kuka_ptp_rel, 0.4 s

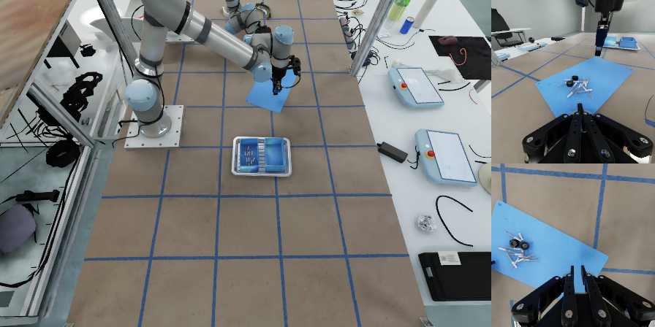R joints 94 -67 104 -128 -90 -1, 572 -197 57, 0 0 -100, 8 -100 0, 19. L joints -90 -131 -125 19 41 50, 554 42 16, 35 -75 -56, -90 -43 0, 0. Camera 419 -1112 993, 0 48 -88, 100 -1 0

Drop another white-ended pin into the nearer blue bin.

R: PTP_REL {A1 9.23, A2 3.63, A3 -3.98, A4 0.22, A5 -0.12, A6 -8.15}
R: GRIP(18.1)
